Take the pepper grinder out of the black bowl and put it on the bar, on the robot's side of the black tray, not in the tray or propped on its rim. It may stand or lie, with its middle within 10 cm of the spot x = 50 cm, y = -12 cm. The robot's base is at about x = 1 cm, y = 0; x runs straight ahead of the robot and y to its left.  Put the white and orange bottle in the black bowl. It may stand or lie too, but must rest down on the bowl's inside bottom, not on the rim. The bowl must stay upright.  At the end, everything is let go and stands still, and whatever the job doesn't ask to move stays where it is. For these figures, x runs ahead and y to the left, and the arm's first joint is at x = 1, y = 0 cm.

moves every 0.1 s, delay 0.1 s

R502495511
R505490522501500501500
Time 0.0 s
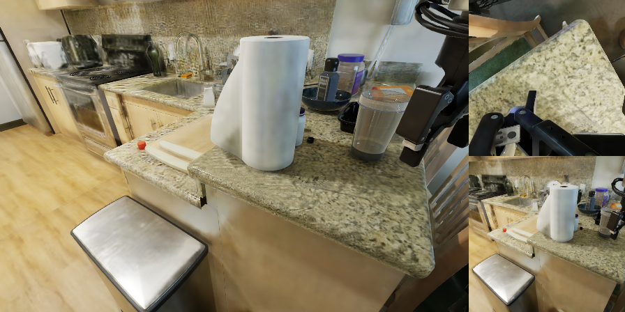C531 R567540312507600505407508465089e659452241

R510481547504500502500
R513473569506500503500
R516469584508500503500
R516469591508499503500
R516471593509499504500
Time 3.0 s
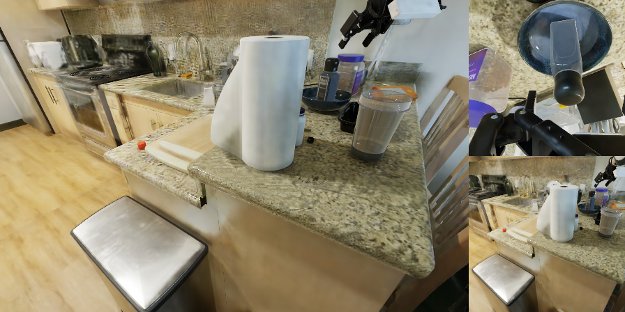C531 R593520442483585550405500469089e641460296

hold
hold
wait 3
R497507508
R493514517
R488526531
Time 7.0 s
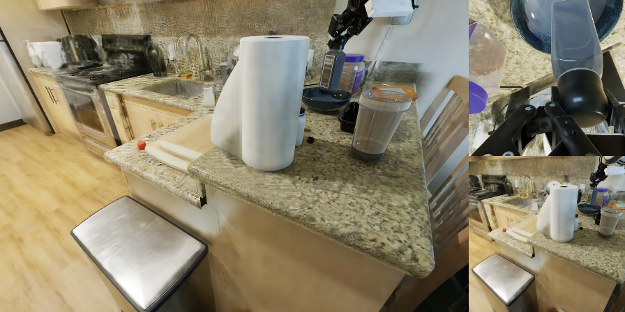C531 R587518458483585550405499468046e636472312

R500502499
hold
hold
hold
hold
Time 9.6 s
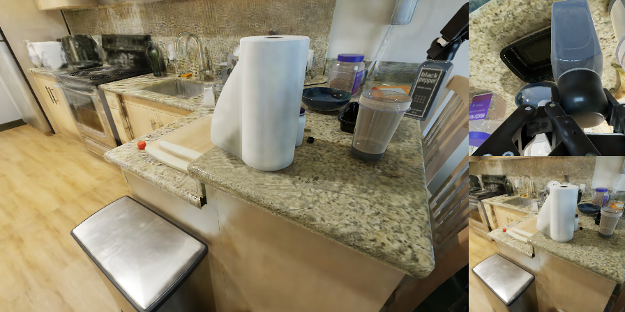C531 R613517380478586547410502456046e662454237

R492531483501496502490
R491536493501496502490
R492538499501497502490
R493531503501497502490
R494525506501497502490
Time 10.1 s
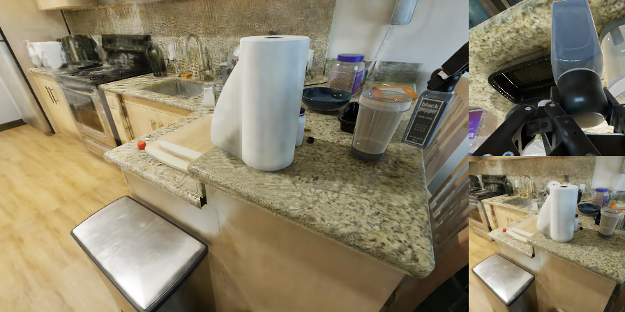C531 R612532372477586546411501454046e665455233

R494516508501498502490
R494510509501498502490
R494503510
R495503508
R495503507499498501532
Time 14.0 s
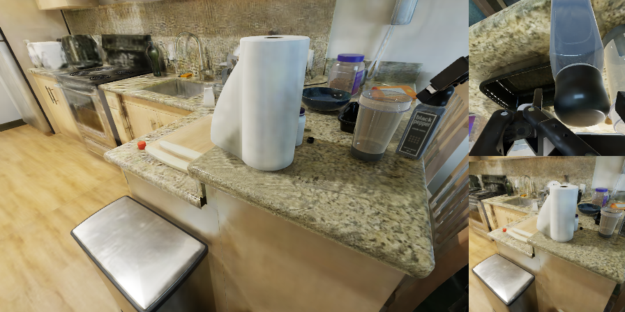C531 R611538374475585547412500452078e663454237

R491466515500498500500
R483458529500495500500
R471463545500485500511
R461472557499474499511
R456487562499467499508
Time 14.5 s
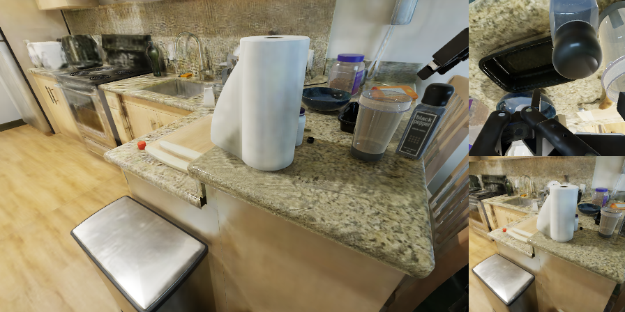C531 R607526378471584546416500446085e663454239

R455497564499464499500
R455504561499462498500
R455506557500462498500
R454508552501461498500
R454509549502462498500
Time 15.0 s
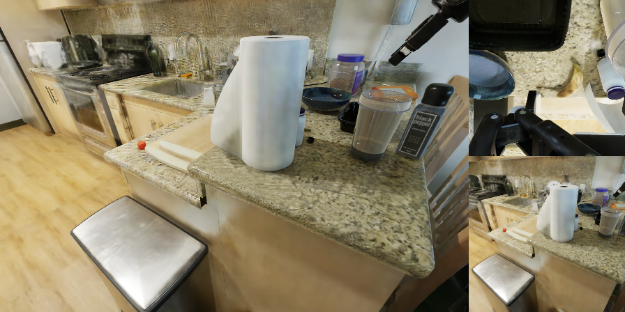C531 R593523393453584527447498416089e658451262

R453513543503462498500
R452516539503462498500
R451522530503462497500
R451526523503462497500
R452531513503462498500
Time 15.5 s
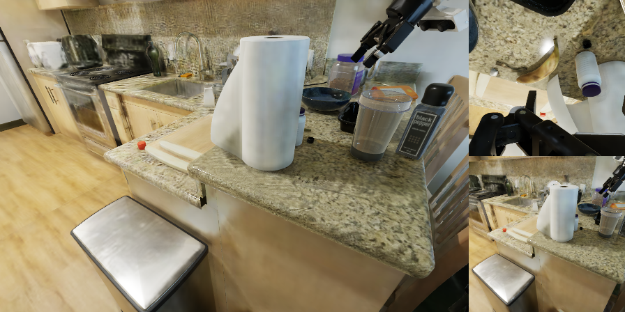C531 R577526400446584503491498400089e645454282

R453533505503462499500
R452539498502462499500
R452543494502463499500
R458540499502470499500
R463536504502477499500
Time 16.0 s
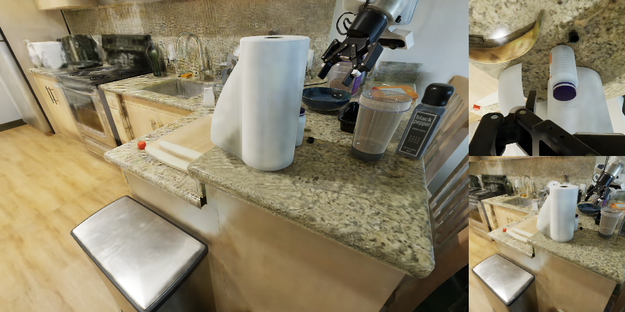C531 R560537395450584479536498407089e634462296

R477525510502486499500
R488516513502492499500
R496510513502495499500
R499507512502497499500
R499507510502497499500
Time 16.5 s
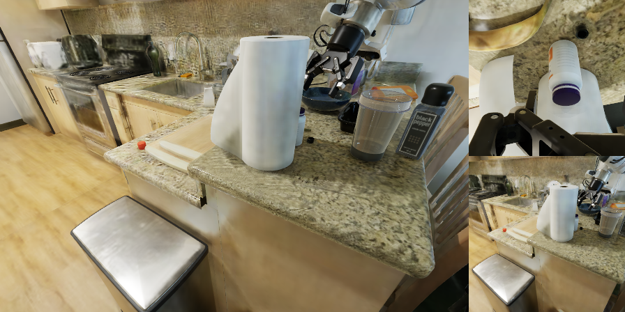C531 R553542394453584473549499413089e629467302

R498509509502497499500
R498510508
R499508506
R500505504
R501501502
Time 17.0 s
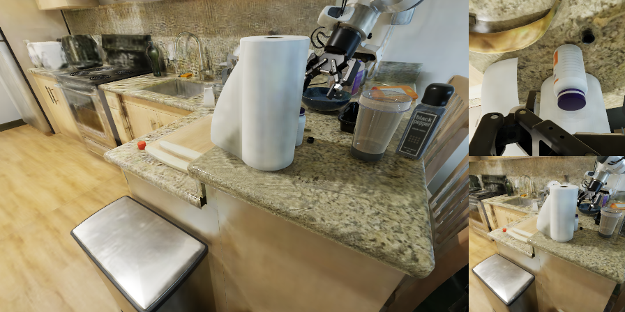C531 R553544396454584473551500414089e628469304

R502499500
R502498499
R502498498
R502499498
R501499498
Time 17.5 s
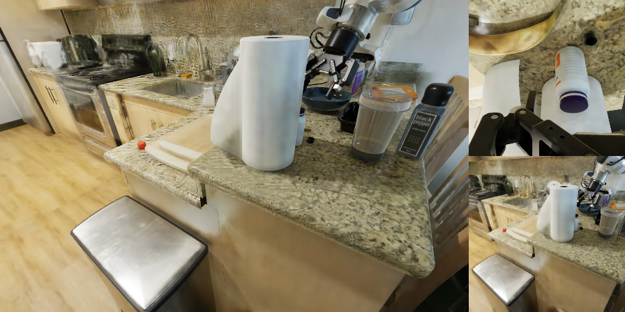C531 R553544397455585473552500414089e627469305

R501499498
R501499498
R501499498
R501499498
R501499498
R501499498
R501499498
R501500498
R501501498
R501501498
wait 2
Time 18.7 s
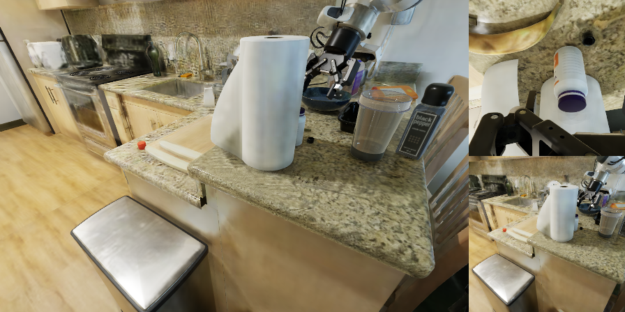C531 R553544397455585473552500414089e628469304

hold
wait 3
R493508496
R486515491
R475528484
R467538478
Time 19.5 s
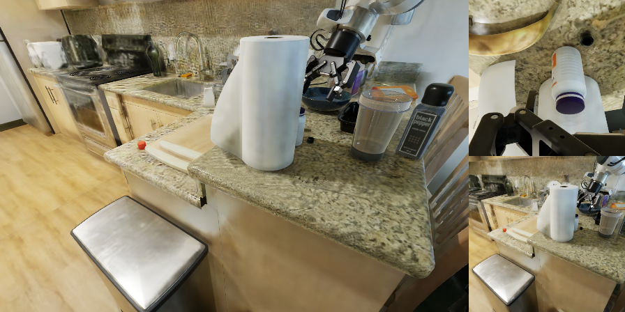C531 R552546395455585472552499414089e627469304

R465540478
R467539480
R475529488
R481522495
R487513501500502502460
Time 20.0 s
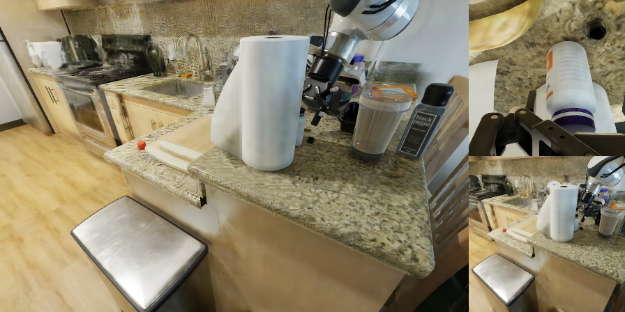C531 R542560386457586472553499415089e624469302

R490507504500502503460
R492504506500502503460
R492503506500502503460
R493503506500502503460
R494503506500502503460
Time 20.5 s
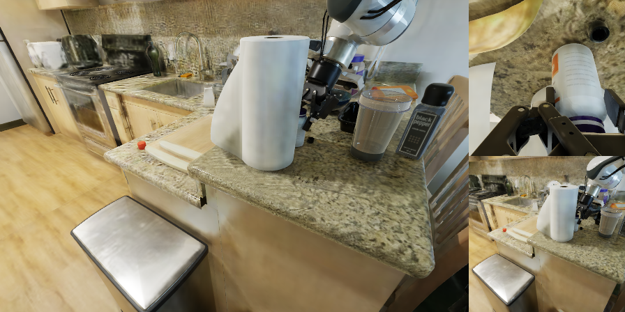C531 R541561386456586473552499415050e623469302

R496503505500501502460
R497502505500501502460
R497495505500501502460
R497487505
R499469507
R501452508
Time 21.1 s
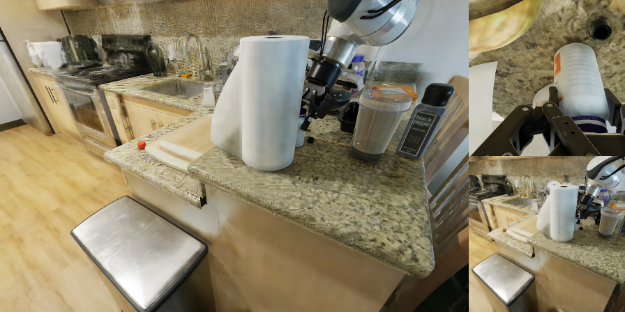C531 R541560387456586473552500414050e624469301

R504448507
R507453506
R507470505
R506485503
R503494502
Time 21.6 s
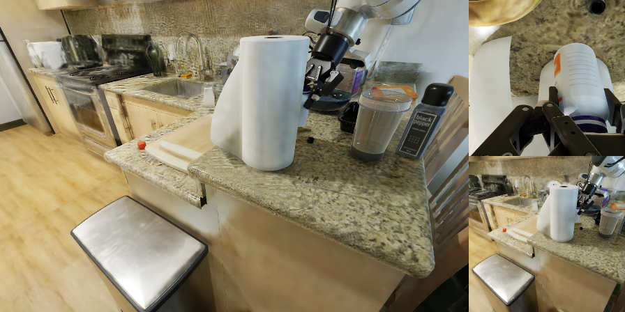C531 R542546388453584474550502414050e626467300

R502498502
R502498502
R502498502
R501498503
R500498504
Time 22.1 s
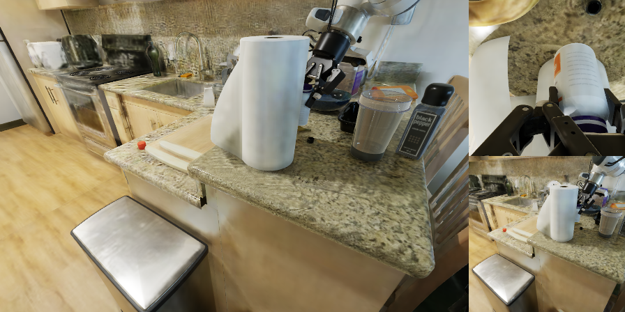C531 R542545388454585474551501414050e627466300

R499500504
R499501503
R499502502
R499502501
hold
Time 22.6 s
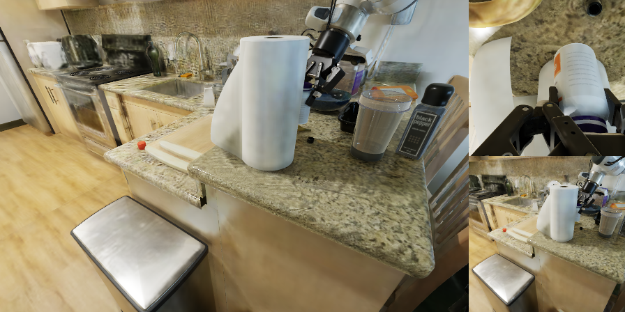C531 R542545389454585473551500414050e626467300

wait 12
R505496507500503500490
R510493516500505500490
R522487535500514500490
R532484552500522500490
R536484562500529500490
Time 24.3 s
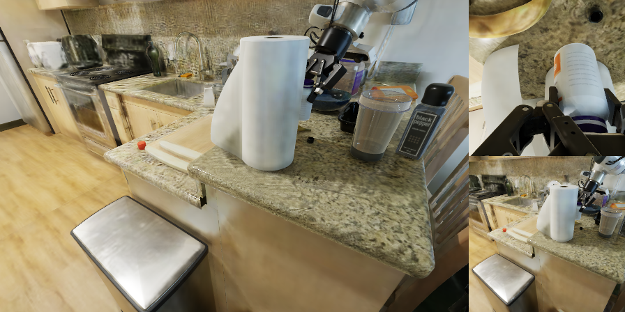C531 R546543394453585476544500410050e627467302

R535485566501532501490
R530488563501534501490
R525490560501535502490
R523493558500535502490
R522494557500536503490
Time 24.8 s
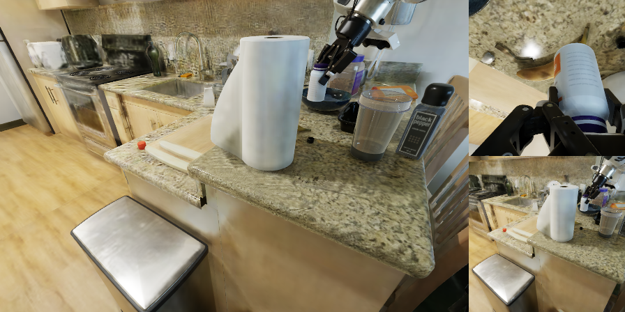C531 R562537416449586497505500400050e631467304

R524497558501536502490
R525499559501536502490
R526502560501536502490
R527504562501535501490
R528512564502535501490
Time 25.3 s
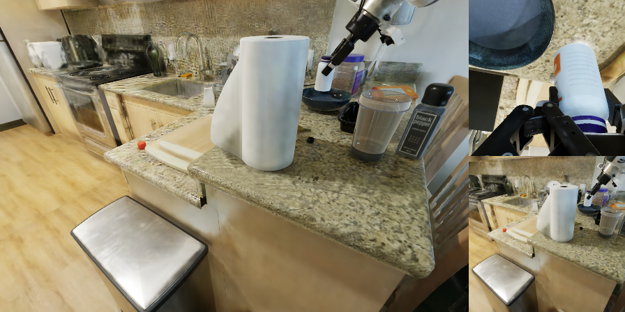C531 R573535435452585519461499408050e631469306

R529518567502535500490
R527533563502533499490
R524544558502530498490
R515549543502523498490
R507548531503516498490
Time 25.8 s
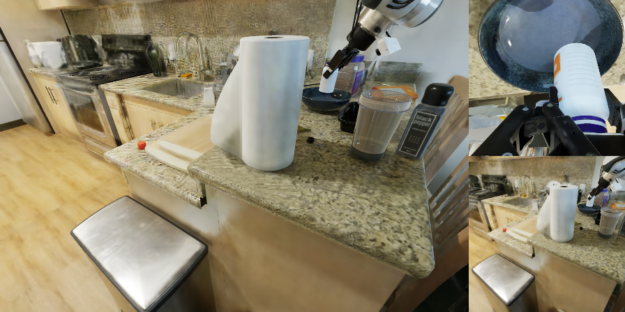C531 R585545455462585536427497431050e628476313

R501538520503509498490
R498528513503505498490
R497518509503503499490
R496512508503502500490
R496507507503501500490
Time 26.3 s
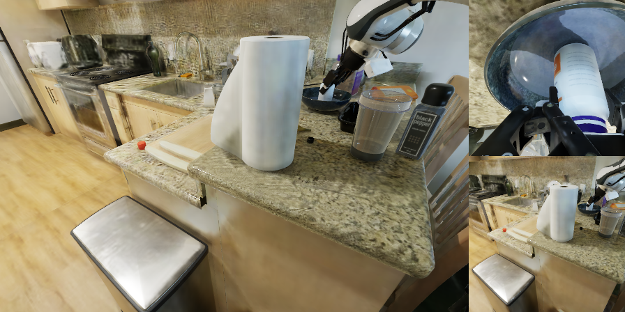C531 R587559459468586540421499439050e625483318

R496505506503501500490
R497504505503501500540
R497504505503501500540
R497504505503501500540
R497504505502501500531
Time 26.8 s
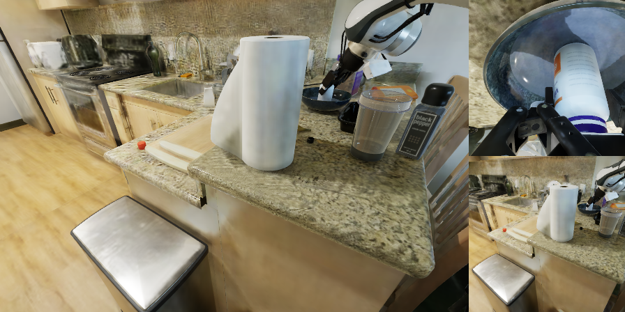C531 R587559460468586541420499439063e625483318

R501495499502501500521
R505486493501500500512
R516464479
R526444464
R530440456
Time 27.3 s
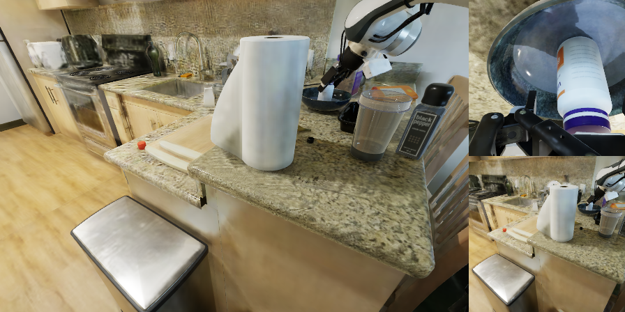C531 R588556461469584544420501440089e625482317

R530444450
R522466456497499500500
R515486465496499499500
R509500474496498498500
R507505481496498498500
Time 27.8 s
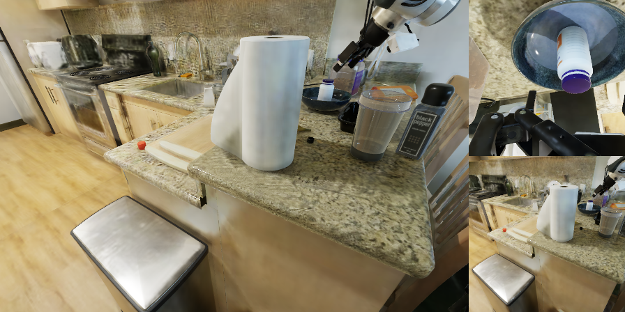C531 R594538452467583545419500441089e631469306

R506505485497498498500
R506502487498498498500
R505499488
R503497491
R502497494
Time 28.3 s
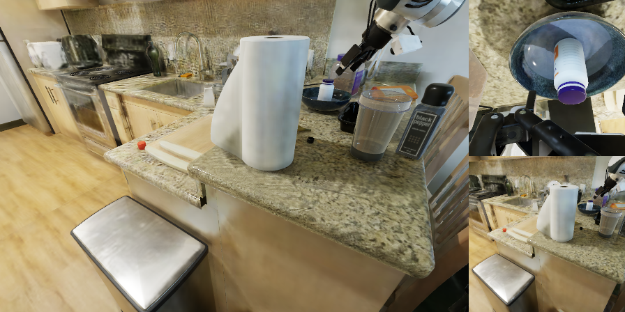C531 R595540449468584543420500440089e631468305

R501498498
hold
R500501502
R500502502
R499501502
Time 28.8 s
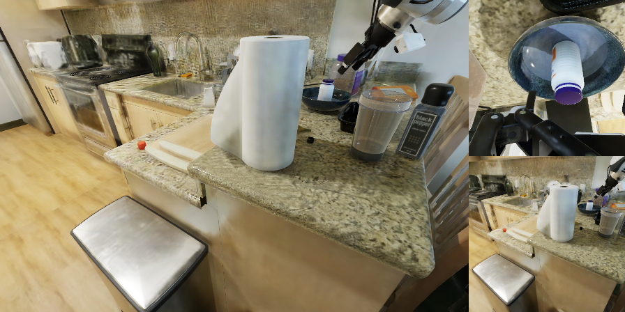C531 R596539447468585542420500440089e632467304

R499501503
R499500503
R500500503
R500500503
R500500503
R500500503
R500500503
R500500503
R500500503
R500500503
R500500503
R500500503
R500500503
R500500502
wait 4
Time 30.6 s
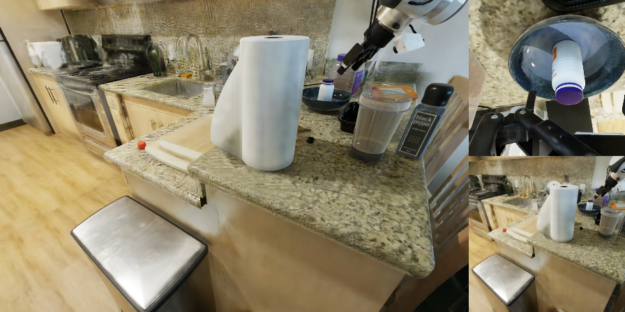C531 R596540448468585542420500439089e632467304

hold
hold
hold
hold
hold
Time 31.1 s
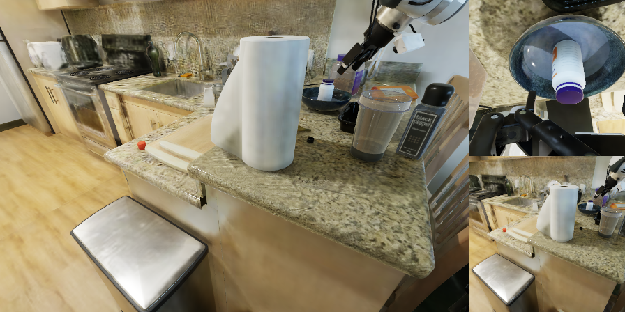C531 R596539448468585543420500440089e632467304

done
